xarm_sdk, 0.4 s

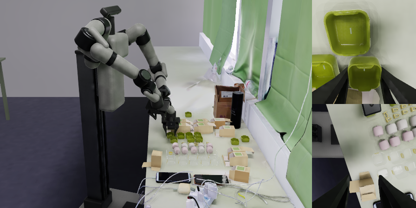R 378 -205 213, 0 42 -91, 100 0 0, 40. L 367 28 23, 0 -1 -100, -95 -30 0, 42. Base. Camera 848 -1666 844, -30 89 -34, 95 32 0
right.set_servo_cartesian([378.4, -205.0, 212.8, -179.9, -24.8, 89.8])
right.set_gripper_position(374)
left.set_servo_cartesian([366.6, 27.8, 22.9, 179.7, -0.3, -72.3])
left.set_gripper_position(394)
base.move(0.0, 0.0, 0.0)

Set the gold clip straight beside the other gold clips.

right.set_servo_cartesian([378.5, -205.1, 212.8, -179.9, -24.7, 89.8])
right.set_gripper_position(367)
left.set_servo_cartesian([366.8, 26.8, 22.3, 179.8, -0.5, -72.0])
left.set_gripper_position(535)
